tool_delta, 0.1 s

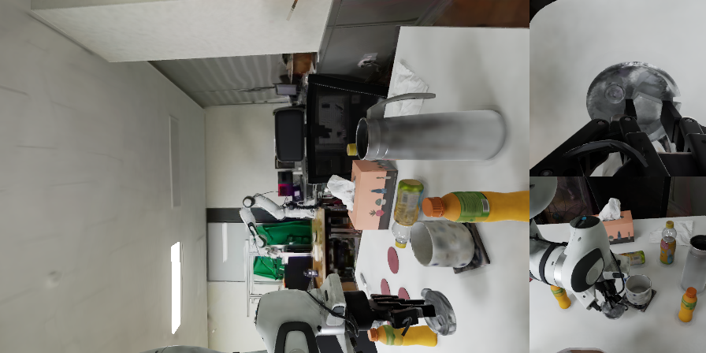R 608 285 129, -2 100 -5, 100 2 -8, 27. Camera 386, 97 -7 -25, 7 100 0

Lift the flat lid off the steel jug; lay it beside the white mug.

R497504534499505507474
